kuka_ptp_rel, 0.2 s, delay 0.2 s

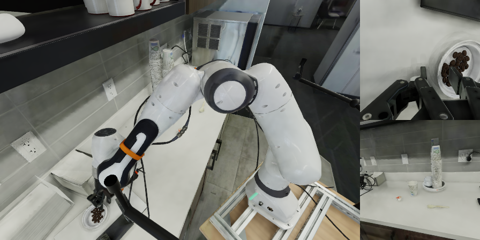R joints 31 39 23 -107 11 154 19, 384 569 32, -13 34 -93, -33 87 36, 32. Camera -32 501 758, 57 -47 -67, -63 -78 0

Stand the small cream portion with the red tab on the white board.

PTP_REL {A1 -2.52, A2 -5.66, A3 0.74, A4 -2.80, A5 0.97, A6 -3.47, A7 0.94}
GRIP(49.6)
